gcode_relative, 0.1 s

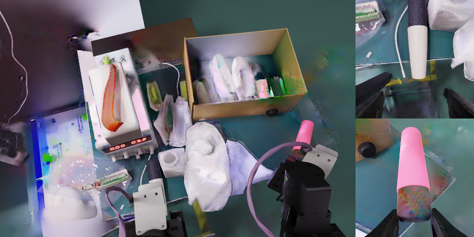R 279 -252 72, 71 -30 -64, -39 -92 0, 30. L 136 58 108, 40 12 -91, 27 -96 -1, 62. Camera 149 -4 660, 36 6 -93, 7 -100 -3

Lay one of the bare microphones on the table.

T1 G91 G1 X0.4 Y0.2 Z-8.6 A-0.2 B0.2 C0.0 S0.0
T2 G91 G1 X0.0 Y0.0 Z0.0 A0.0 B0.0 C0.0 S62.6
